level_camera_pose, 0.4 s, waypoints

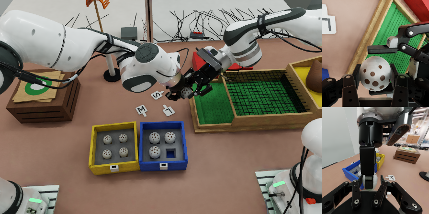R 102 678 589, -76 41 -50, -55 0 83, 62. L 110 681 588, 45 85 28, 71 -53 47, 49. Camera 869, 0 80 60, 100 0 0
R526669397424541450445500583062 L528670397545585528571447547049

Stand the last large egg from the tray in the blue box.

R531668402424543451446501584063 L524666395543586528572449548049
